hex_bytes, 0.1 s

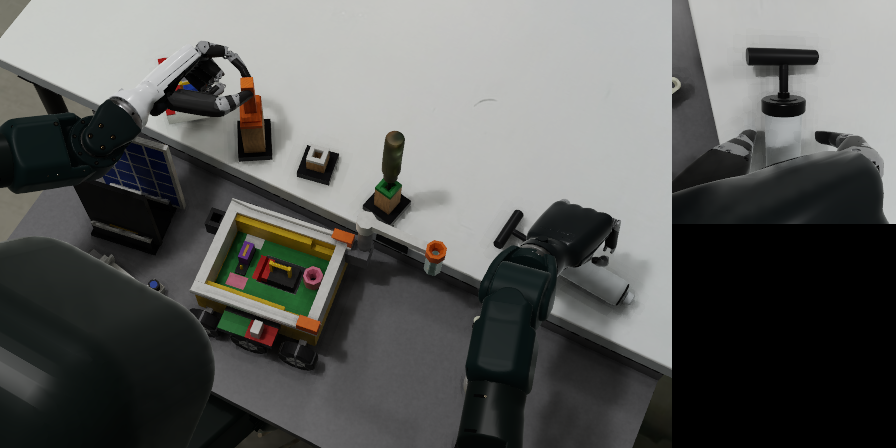R 287 1168 534, 1 97 24, 53 -21 82, 51, tips -23 91 169, -28 163 191, -35 84 132, -58 91 125, -76 101 110. L -114 1074 729, 100 8 5, -5 -1 100, 15, tips 35 86 176, 44 140 192, 45 88 133, 67 94 123, 84 103 107. Camera 1214, 0 90 44, 100 0 0

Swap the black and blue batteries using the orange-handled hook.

8147E279483291D79163280080080080080080080080080080080080080080080078C7FA7F1800800800FFF800800800800800800800800800800800800800800800
